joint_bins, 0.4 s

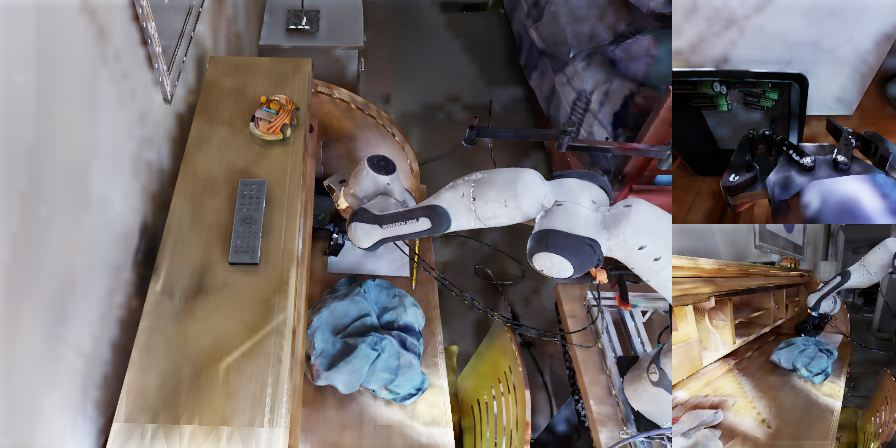R joints -27 64 -5 -67 21 150 -41, 725 -411 21, 35 -7 -93, 6 100 -5, 80. Camera 701 466 1209, 0 -62 -79, -100 -2 1

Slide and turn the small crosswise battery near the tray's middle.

126 123 131 120 129 129 124 242
